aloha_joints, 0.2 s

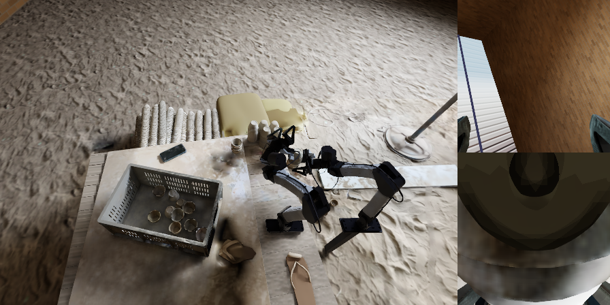R joints 36 97 49 25 -45 -12, 288 142 165, 12 95 -27, 99 -15 -8, 69. L joints 34 68 47 67 64 86, 313 241 433, 76 -57 31, 56 34 -75, 97. Camera -426 542 1255, 59 -2 -81, -2 -100 2
[0.600, 1.191, 0.813, 1.170, 1.126, 1.493, 0.99, 0.623, 1.692, 0.859, 0.435, -0.785, -0.203, 0.70]

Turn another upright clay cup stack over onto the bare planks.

[0.621, 1.201, 0.797, 1.110, 1.086, 1.437, 1.00, 0.666, 1.818, 0.844, 0.653, -0.632, -0.154, 0.67]
